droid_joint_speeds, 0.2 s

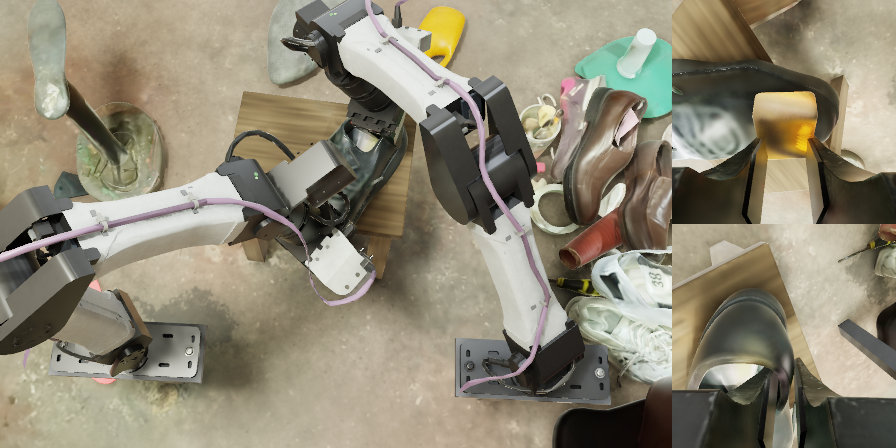R joints 38 134 111 -79 25 64, 330 -77 330, 10 -45 -89, -42 -83 37, 13. L joints -55 86 48 -33 8 75, 185 36 342, 8 -35 -93, -74 60 -29, 30. Camera -115 -15 1292, 30 2 -95, 5 -100 0

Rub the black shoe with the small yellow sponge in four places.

[-0.01, -0.01, -0.02, 0.01, 0.00, -0.01, 1.00, -0.70, 0.37, 0.38, -0.25, -0.68, -0.45, 0.79]
